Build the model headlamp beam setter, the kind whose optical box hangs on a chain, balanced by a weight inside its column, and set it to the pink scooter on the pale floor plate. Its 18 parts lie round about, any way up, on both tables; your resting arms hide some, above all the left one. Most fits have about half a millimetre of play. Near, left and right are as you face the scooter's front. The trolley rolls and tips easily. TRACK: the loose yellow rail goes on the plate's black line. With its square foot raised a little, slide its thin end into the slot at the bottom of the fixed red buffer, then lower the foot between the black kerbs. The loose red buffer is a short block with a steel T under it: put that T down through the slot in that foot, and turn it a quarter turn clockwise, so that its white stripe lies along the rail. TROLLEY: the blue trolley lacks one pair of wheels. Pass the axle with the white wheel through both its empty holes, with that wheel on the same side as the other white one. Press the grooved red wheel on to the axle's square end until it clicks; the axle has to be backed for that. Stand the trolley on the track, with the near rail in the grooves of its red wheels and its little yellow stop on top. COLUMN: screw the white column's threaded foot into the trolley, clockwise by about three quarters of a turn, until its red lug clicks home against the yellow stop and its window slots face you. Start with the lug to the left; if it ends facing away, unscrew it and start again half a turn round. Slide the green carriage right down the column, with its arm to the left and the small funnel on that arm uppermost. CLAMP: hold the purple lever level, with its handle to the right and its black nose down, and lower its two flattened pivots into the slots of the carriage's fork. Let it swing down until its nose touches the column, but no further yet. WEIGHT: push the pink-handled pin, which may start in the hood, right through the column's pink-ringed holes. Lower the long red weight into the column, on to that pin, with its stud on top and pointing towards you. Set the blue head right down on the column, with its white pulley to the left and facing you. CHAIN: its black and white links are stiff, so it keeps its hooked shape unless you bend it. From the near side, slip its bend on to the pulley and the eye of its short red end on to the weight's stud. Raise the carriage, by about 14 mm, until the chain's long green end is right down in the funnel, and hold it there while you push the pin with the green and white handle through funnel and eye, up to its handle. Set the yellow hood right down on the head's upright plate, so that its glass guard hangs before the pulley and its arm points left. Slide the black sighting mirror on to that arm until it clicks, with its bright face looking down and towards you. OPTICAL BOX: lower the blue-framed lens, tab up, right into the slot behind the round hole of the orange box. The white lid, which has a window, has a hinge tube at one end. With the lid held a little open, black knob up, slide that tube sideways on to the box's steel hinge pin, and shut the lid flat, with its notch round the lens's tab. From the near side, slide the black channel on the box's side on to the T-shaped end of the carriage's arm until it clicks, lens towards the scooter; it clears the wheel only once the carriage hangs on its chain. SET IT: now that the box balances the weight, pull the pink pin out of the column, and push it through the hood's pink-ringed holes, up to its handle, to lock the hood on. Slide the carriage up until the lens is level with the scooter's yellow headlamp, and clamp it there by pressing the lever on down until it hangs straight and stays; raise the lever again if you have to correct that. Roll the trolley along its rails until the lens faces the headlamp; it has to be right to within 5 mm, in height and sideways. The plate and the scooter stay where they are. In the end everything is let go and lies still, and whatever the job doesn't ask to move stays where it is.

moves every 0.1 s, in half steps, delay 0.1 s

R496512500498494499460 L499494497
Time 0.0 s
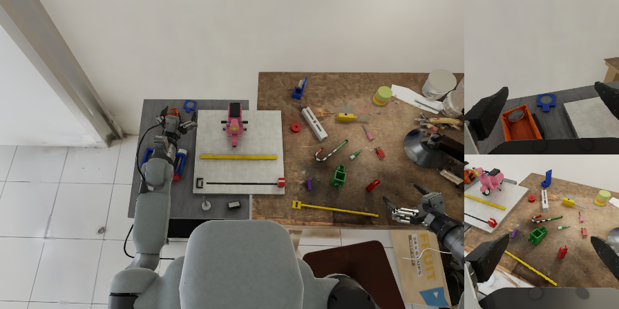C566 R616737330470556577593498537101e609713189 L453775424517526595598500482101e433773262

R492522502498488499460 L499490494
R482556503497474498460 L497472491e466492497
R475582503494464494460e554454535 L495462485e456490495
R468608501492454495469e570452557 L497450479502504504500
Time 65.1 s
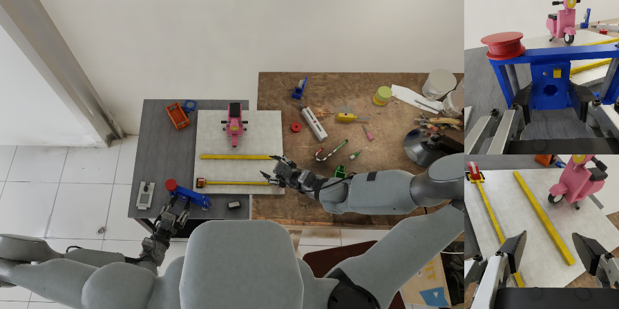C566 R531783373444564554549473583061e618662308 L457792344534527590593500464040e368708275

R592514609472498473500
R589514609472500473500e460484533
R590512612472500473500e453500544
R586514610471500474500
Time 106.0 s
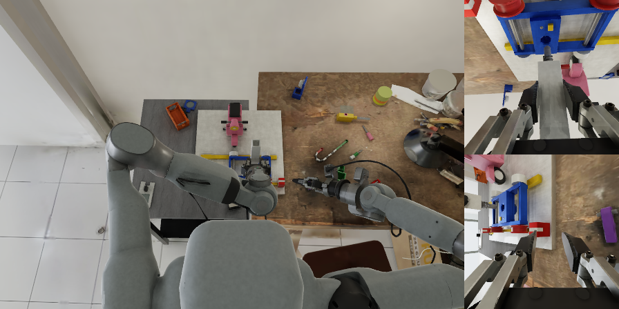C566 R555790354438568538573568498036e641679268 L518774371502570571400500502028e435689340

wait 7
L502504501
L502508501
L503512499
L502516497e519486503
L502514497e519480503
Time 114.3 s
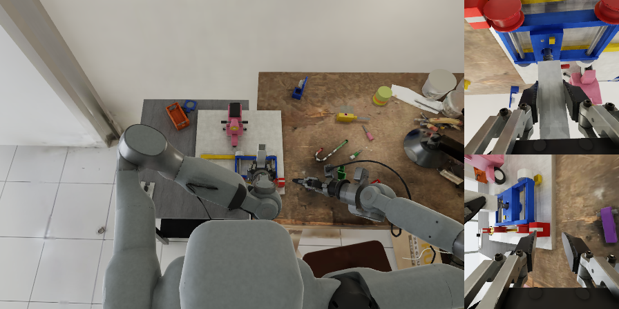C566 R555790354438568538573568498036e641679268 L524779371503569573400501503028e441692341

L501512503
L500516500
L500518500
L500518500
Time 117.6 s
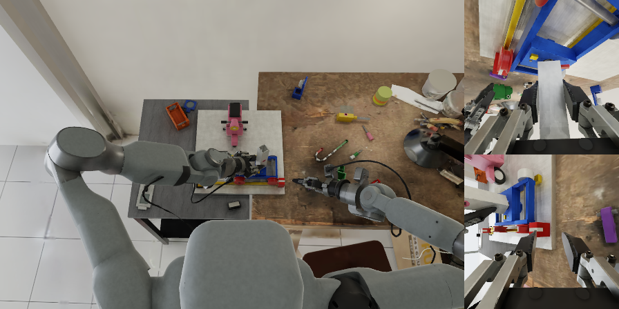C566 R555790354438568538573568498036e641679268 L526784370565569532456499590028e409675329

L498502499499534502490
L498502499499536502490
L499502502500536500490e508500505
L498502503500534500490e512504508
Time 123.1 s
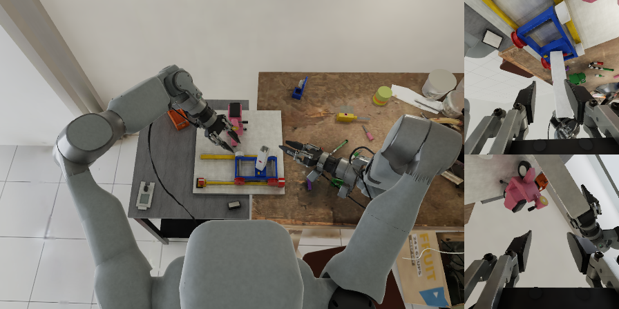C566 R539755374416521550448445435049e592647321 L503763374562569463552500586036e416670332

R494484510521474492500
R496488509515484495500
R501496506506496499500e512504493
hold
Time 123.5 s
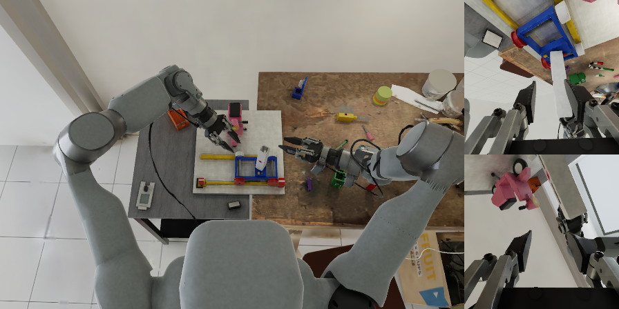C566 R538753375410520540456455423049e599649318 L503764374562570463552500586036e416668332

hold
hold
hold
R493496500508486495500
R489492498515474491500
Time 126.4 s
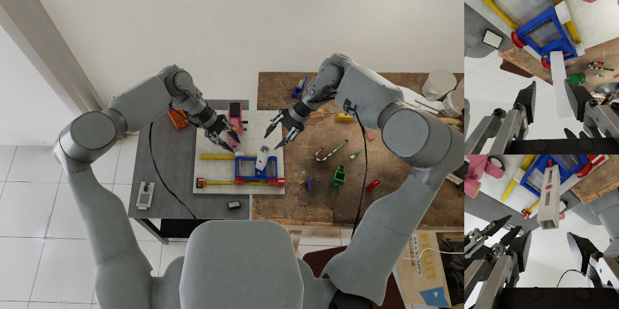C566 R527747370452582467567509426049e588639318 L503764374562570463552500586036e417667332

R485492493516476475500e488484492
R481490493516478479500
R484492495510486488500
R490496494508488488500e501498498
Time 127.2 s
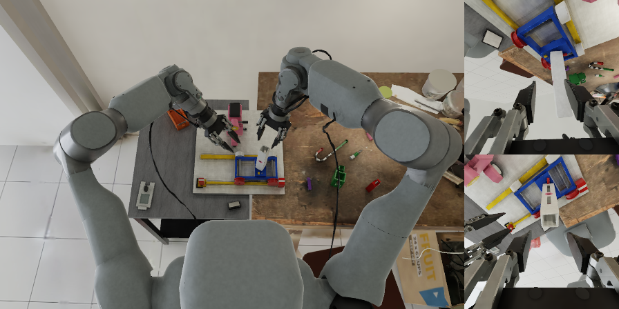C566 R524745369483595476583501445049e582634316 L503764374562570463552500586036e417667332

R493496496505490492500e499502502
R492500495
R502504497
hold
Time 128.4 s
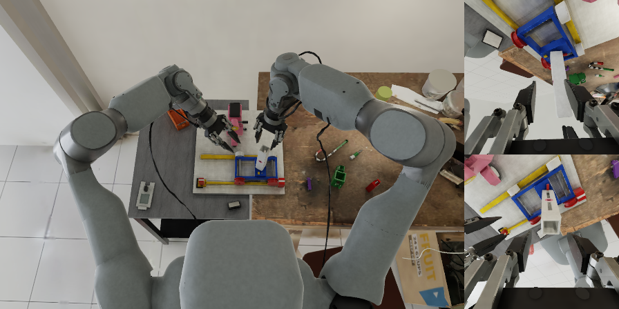C566 R525751369487597478586500448049e582636318 L503764374562570463552500586036e417667332

R498522496
R493516496
R494516498499500502500
R495518497
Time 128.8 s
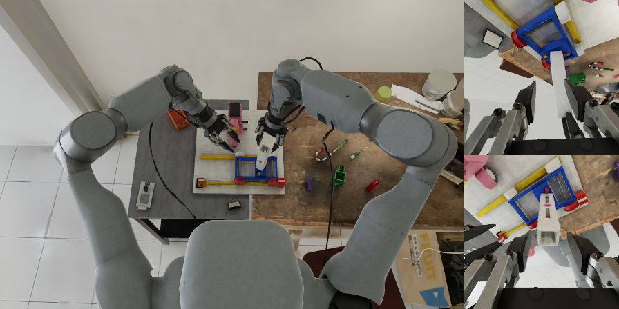C566 R525755369486596478585501448049e586640319 L503764374562570463552500586036e417667332

R497514498e512518508
R498508499e514518504
R495508497
R497510498
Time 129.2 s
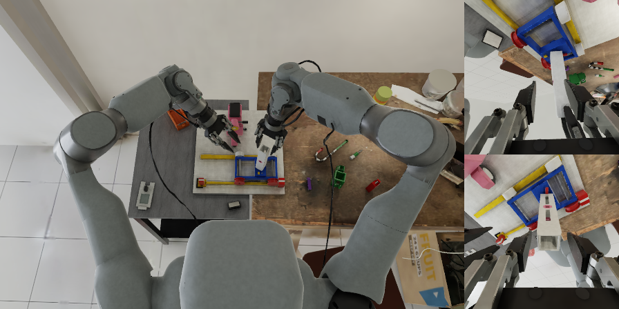C566 R525758369486596477585501448049e587643321 L503764374562570463552500586036e417667332

R497510498
R497510498
R498506499
hold
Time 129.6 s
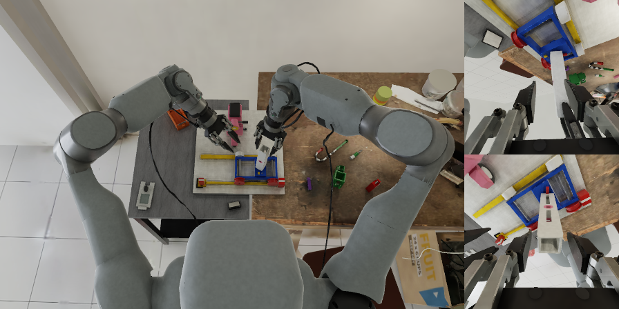C566 R525759368485596477585501448049e587644321 L503764374562570463552500586036e417667332

hold
hold
R498502499500500500460
R498502499500500500460
R500500500500500500461
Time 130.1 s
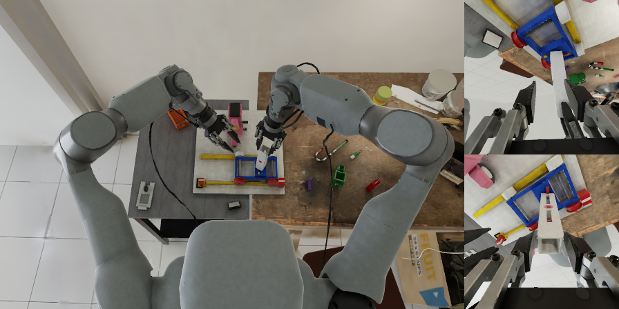C566 R524760368485596477585501448034e587644321 L503764374562570463552500586036e417667332

R500500500500500500473
R500500500500500500473
R500500500500500500473
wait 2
R498502499501514498490
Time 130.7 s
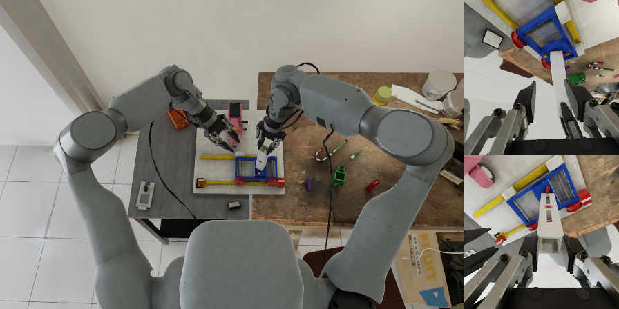C566 R524760368485596477585501448028e587644321 L503764374562570463552500586036e417667332

R496502500500530496490
R497502498500536496490
R501502498501538498490
R503502499500538500490
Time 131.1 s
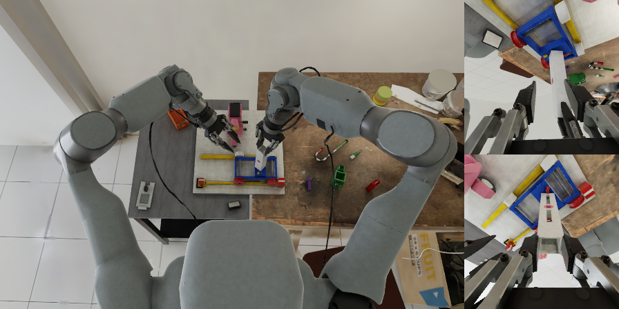C566 R523760368483597481573500431028e588642320 L503764374562570463552500586036e417667332

R503502499500538500490
R503502499500536500490
R503502499500536500490
R503502499500538500490
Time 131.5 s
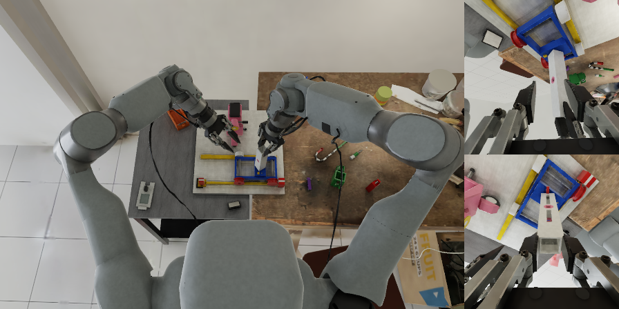C566 R523760368478597486551500414028e591641317 L503764374562570463552500586036e417667332

R503502499500538500490
R503502499500538500490
R503502499500536500490e508490488
R503502499500536500490e508490488
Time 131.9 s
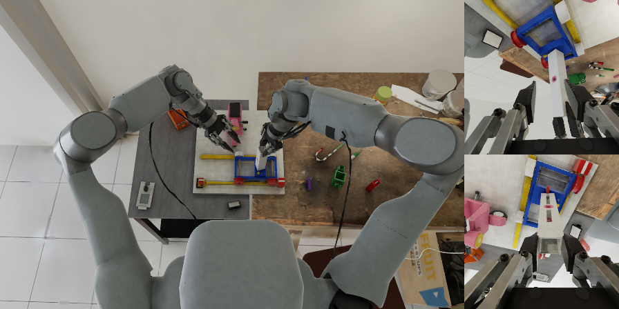C566 R523760368475597493526500403028e594640315 L503764374562570463552500586036e417667332

R503502499501538498490
R504502498501538498490
R504502498500536500490
R504502500500536500490
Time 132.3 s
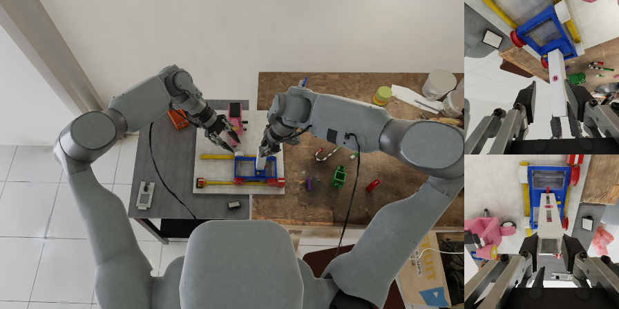C566 R523760368474597501495500400028e595638313 L503764374562570463552500586036e417667332

R503502499500536500490e485476490
R500502500500536500490e473466490
R506502499499536497490
R507502500499536497490
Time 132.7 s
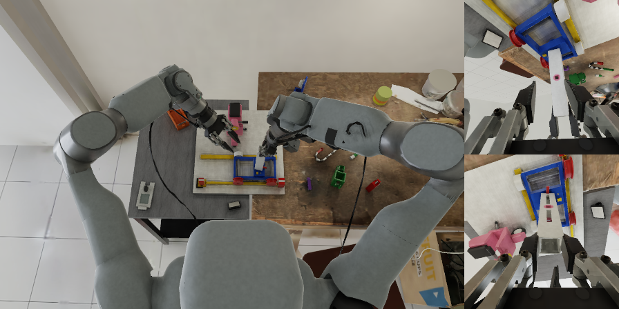C566 R522760369474596507471499404028e594635311 L503764374562570463552500586036e417667332

R506502499501536498490e473472490
R504502498500536500490e460460489
R506502499501536498490
R507502500499536497490
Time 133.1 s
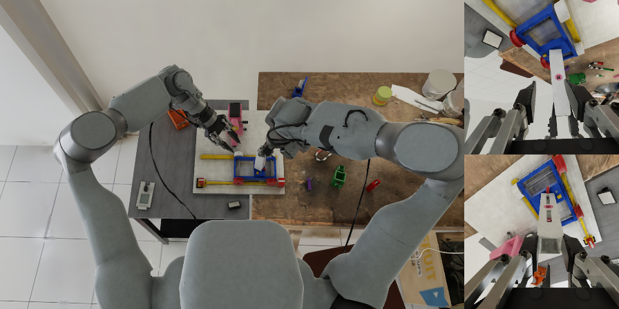C566 R522760369477596514443499418028e588630310 L503764374562570463552500586036e417667332

R506502499499536497490e453468491
R506502499501520498490e459472493
R506502499
R506502499
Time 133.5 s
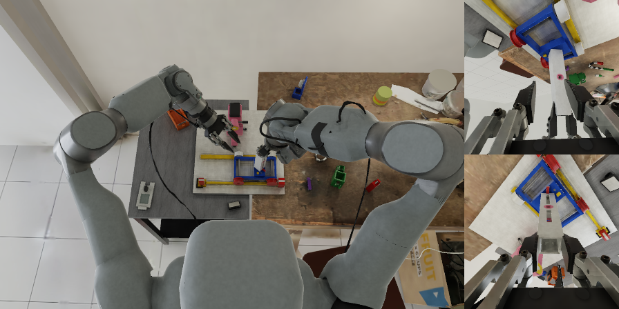C566 R523760369480596518431499427028e583627309 L503764374562570463552500586036e417667332

hold
hold
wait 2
R503502499498516499490
R503502499498532499490
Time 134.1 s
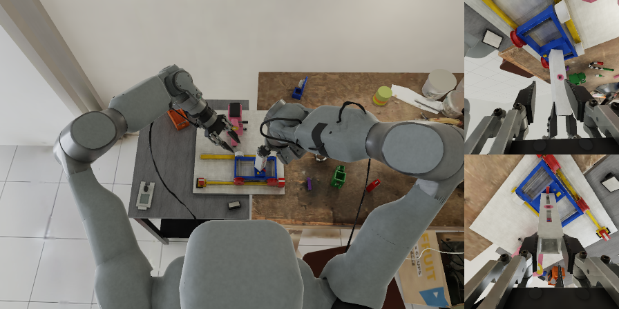C566 R523760369481596518429499429028e583626308 L503764374562570463552500586036e417667332

R503502499500536500490
R503500499500536500490
R503500499500538500490
R503502499501536498490
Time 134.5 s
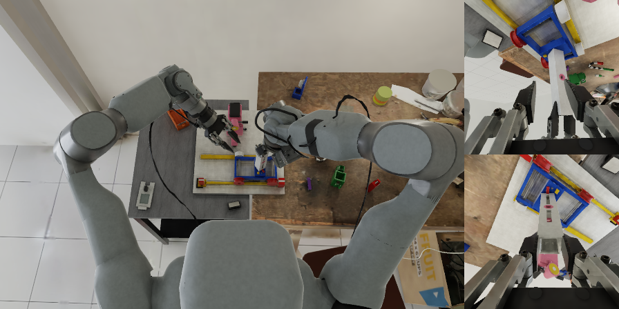C566 R523760369486596522413499450028e578624308 L503764374562570463552500586036e417667332

R501502498501538498490e501508510
R503502499498540499490e513516513
R498502499499536502490
R498502499499534502490
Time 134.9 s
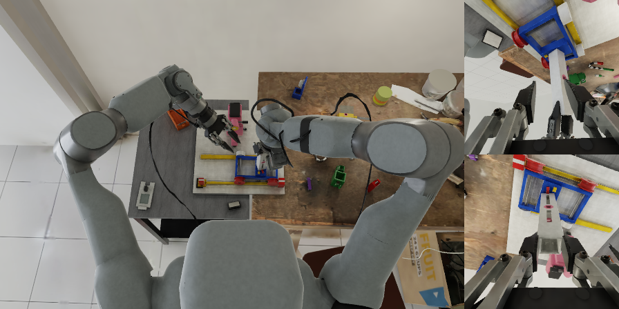C566 R524760370493596526403499477028e577625309 L503764374562570463552500586036e417667332

R497502498500530500490e509516515
R497502498500528500490e520524517
R497502498499520502490
R497502498499514502490
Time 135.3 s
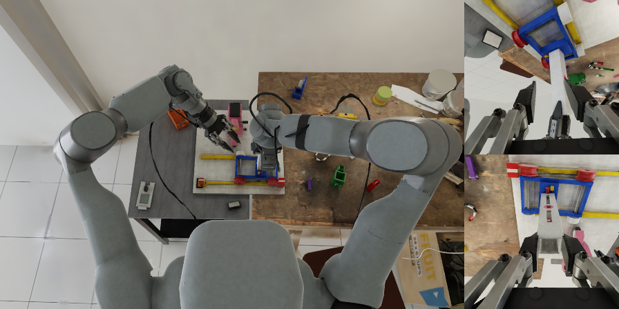C566 R524760370499596527400499498028e577627311 L503764374562570463552500586036e417667332

R497502498499510502490
R497502498500506500490e520522513
R497502498500506500490e526526515
R497502498
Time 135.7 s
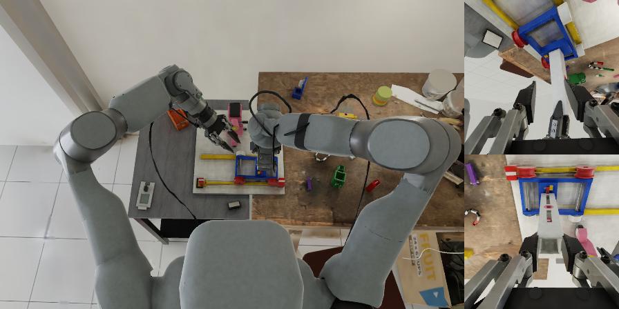C566 R524760370501596527400500505028e579629313 L503764374562570463552500586036e417667332

hold
R498502499499498502490
R498502499499494502490e520516506
R497502498499494502490e522518507
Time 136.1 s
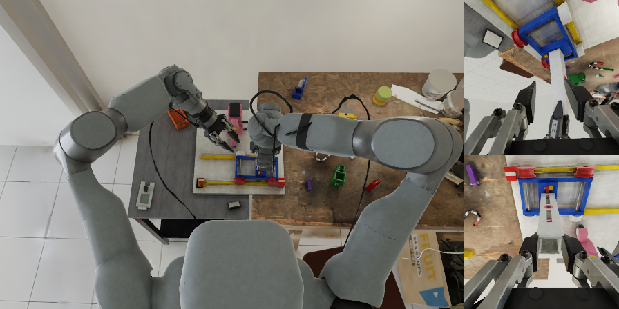C566 R524760370501596527400499504028e581630313 L503764374562570463552500586036e417667332

R497502498
R497502498497496501490
hold
hold
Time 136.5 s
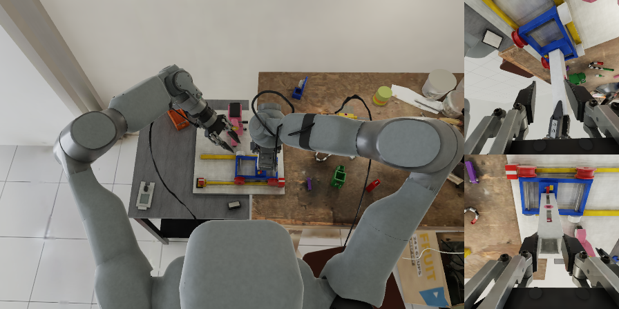C566 R524760370500596526400500501028e583632314 L503764374562570463552500586036e417667332

hold
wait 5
R498502496500500500533
R499502497500500500533
R498500499500500500529
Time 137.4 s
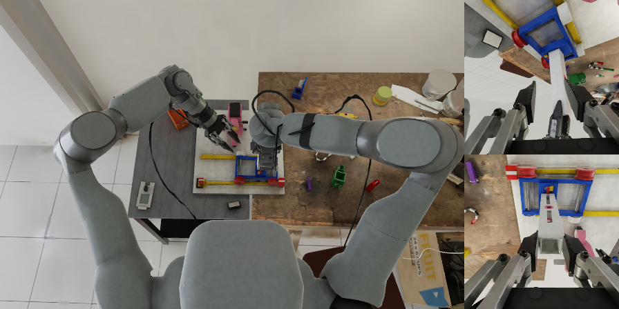C566 R524761369500597526400499501039e583632314 L503764374562570463552500586036e417667332

R498496503502500501511
R499492502 L482480510
R497486501 L464460522
R497470498 L472466525
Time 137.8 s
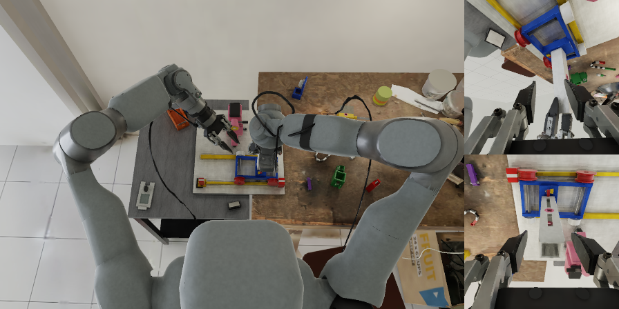C566 R524761369500597525400500500059e584632314 L501762374561569462552501585036e417667332

R497456493e522490481 L488484516
R504450493504502500500e529488473
R511452490506502502500
R542472486514506500500
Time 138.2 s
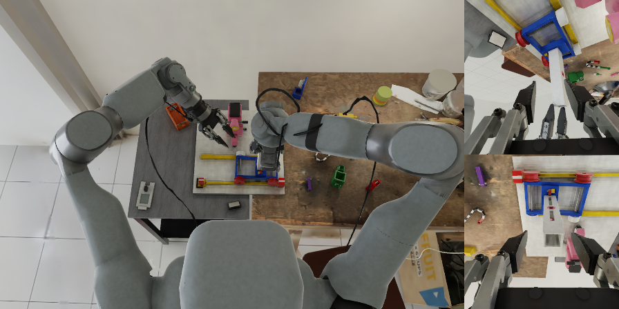C566 R525754367500597526400500501059e588630310 L498759377561570463552500586036e416666331

R572492484521510497500
R600522474524512496500
R608538472527512496500
R614552466524514496500
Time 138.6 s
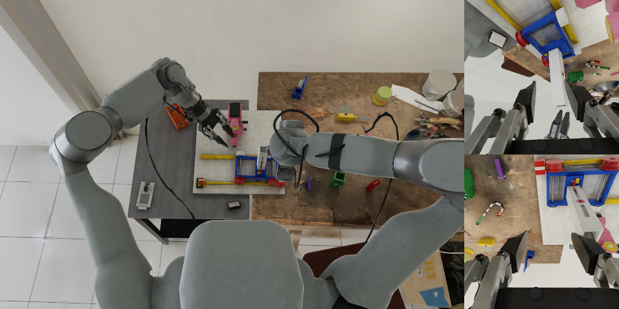C566 R541754365505591542400501509059e598629301 L498758377561570463552500586036e416666331

R610558466524514496500e567540477
R610564469524514496500e561548487
R607574462521514497500
R603574466521514497500 Le507490500
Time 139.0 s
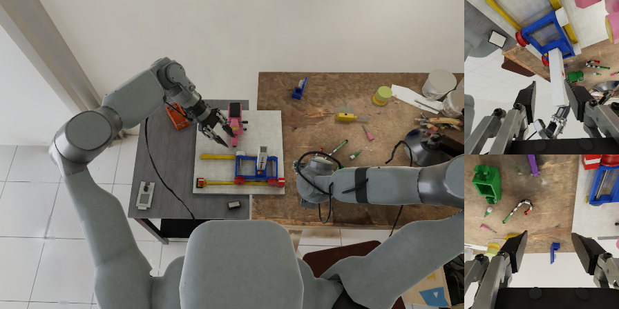C566 R564765361512580558402502518059e610637297 L498758377561570463552500586036e416666331

R597574467519514496500 Le507490500
R588572471517512496500e546578513
R580568475514510497500e559592500
R568560479511512498500
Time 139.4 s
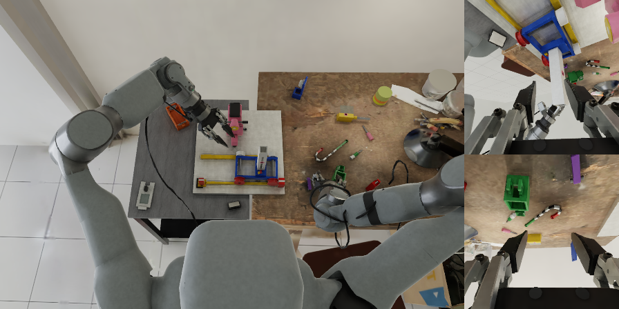C566 R583780356519569570403500526059e619651299 L498758377562570463552500586036e417665331

R556550486511510498500
R541538491509506501500e558578454
R534528496506506502500e540556459
R518512502
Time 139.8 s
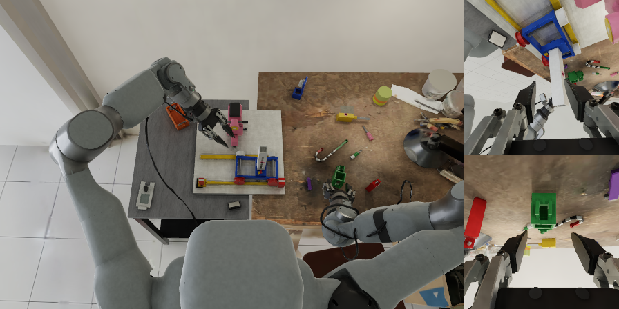C566 R591787354523565572405500530059e629665294 L498758377562570463552500586036e417665331

R505502503
R498496506
R500496507
R500496507
R500496507
R498496506
R498496506
R500496504
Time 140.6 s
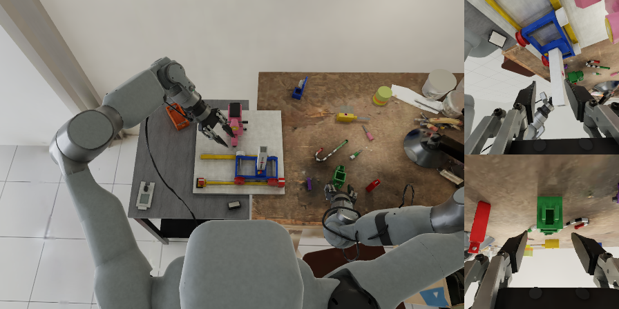C566 R593789354523565572405500531059e630668292 L498758377562570463552500586036e417665331

R500496504
R500496504
R500496504
R500496504
R500496504
R500496504
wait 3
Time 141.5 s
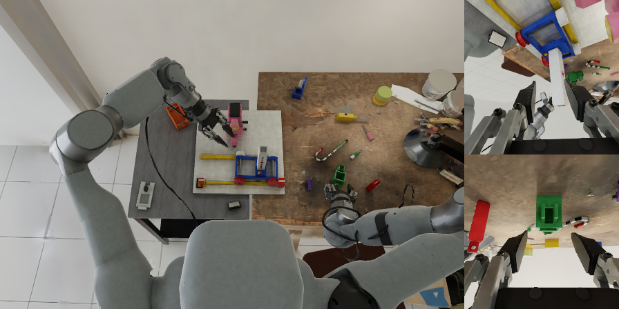C566 R593788354523564573405499531059e631669293 L498758377562570463552500586036e417665331

hold
R503514507
R504528512
R507538514e511548502
R505538515499500497500e514554493
R510534511
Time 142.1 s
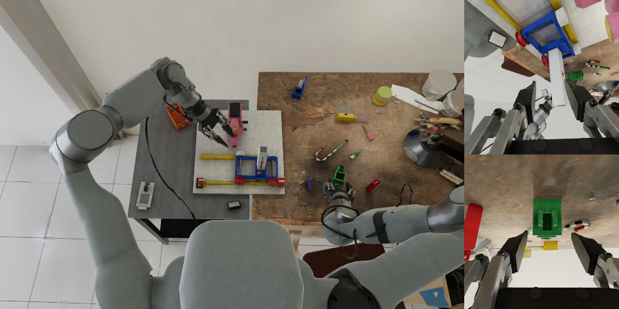C566 R594793357524564573405500531059e631673293 L498758377562570463552500586036e417665331

R503524507
R503518507e514530483
R501514510e517536473
R507514507
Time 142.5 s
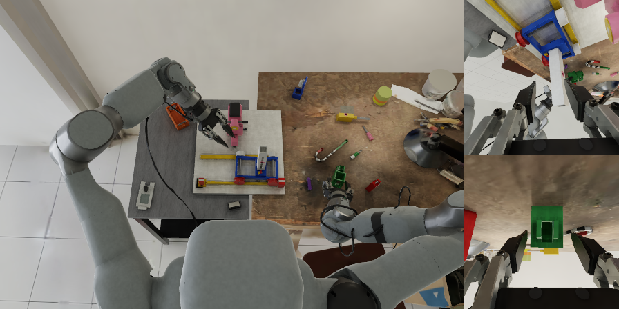C566 R594797359524564573405500531059e633679292 L498758377562570463552500586036e417665331

R506510506
R502510504e511524479
R502510504e515530474
R505510503
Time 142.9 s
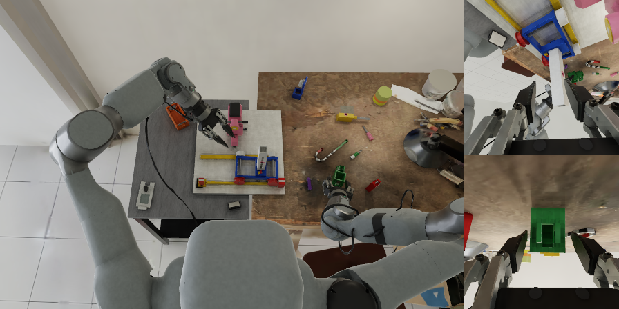C566 R595798361524564573405500531059e635683289 L498758377562570463552500586036e417665331

R504510505
R502510504e506520487
R500506500e507518485
R502504497
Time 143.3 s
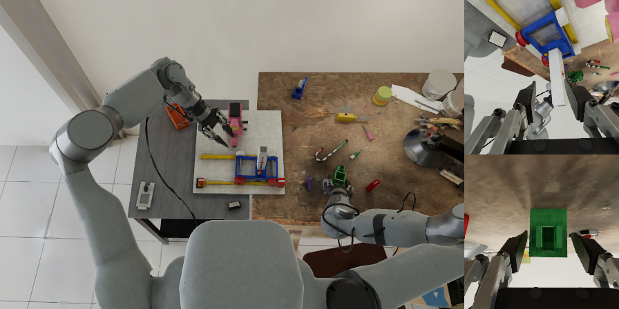C566 R595799362524564573405500531059e636686286 L498758377562570463552500586036e417665331

R500504496
R500504496
R500504496
R500504496
R500504496
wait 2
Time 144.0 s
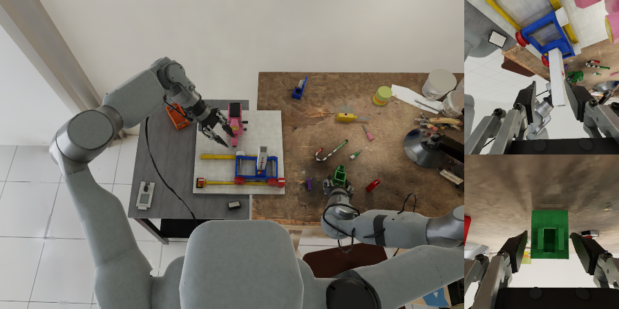C566 R595800362524564573405500531059e636687285 L498758377562570463552500586036e417665331

hold
R500500500500500500460
R500502500502502501460
R500502500502502501460
R498500499500500500463e503508492
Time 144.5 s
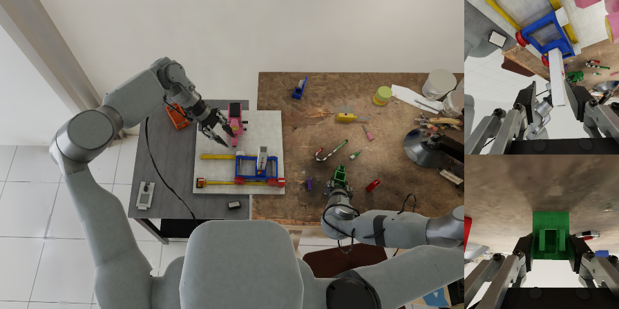C566 R595800362524564573405500532038e636687285 L498758377562570463552500586036e417665331

R498500499500500500463e503506492
R500500500500500500463
hold
hold
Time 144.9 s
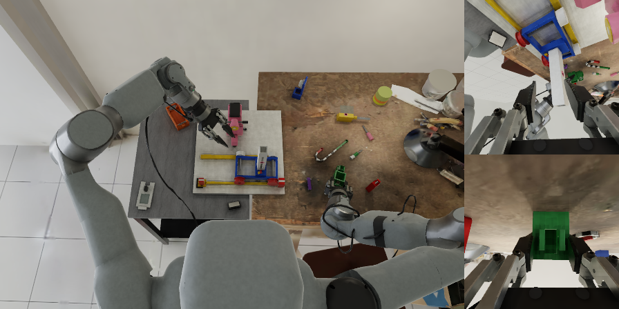C566 R595800362525563573405500532038e637687284 L498758377562570463552500586036e417665331

R500494500 L509494504499498497500
R500488500 L516488508499496494500
R491468503502494501490 L539470520497494486500
R485452505502490501490 L557456529496492481500
R463434510502472504490e527494399 L572444536495488475500
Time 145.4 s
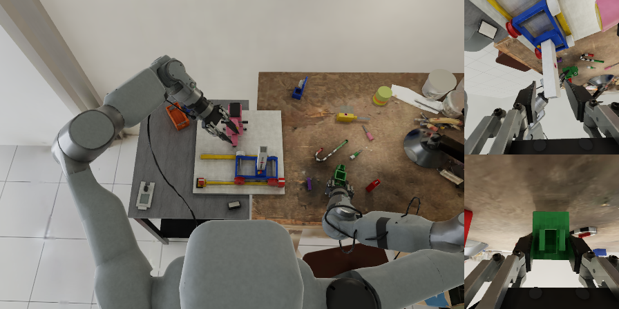C566 R595796362523564574404500529038e638687279 L504754380567565464549498587036e418666332

R443422515506456506490e529504359 L578438541494486472500
R432410518507448507490 L575442539494488472500
R423406520509442508490 L568448534495490475500
R423402524511440509490 L544466524496494483500
